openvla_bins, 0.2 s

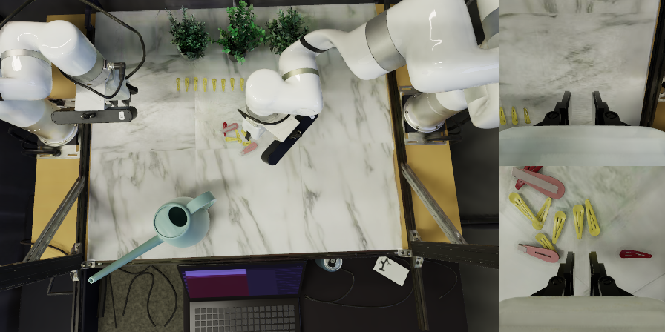R 31 -104 946, 0 18 98, 65 -75 13, 14. L -338 -174 885, 0 17 98, -100 3 -1, 23. Camera 967, 0 -17 -98

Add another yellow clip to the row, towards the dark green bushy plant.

129 130 128 129 127 126 38 128 128 128 128 128 128 68
